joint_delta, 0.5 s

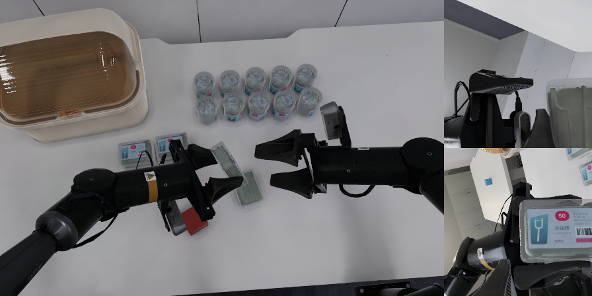R joints 12 77 -43 79 57 -14, 251 -70 283, 20 91 -37, -23 -33 -92, 97. L joints -26 89 -42 81 -47 109, 261 3 246, 20 -91 -37, 89 33 -33, 56. Camera 85 28 845, 34 -3 -94, -9 -100 0

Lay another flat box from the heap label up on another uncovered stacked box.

R524515494523480486499 L501499500502498500495
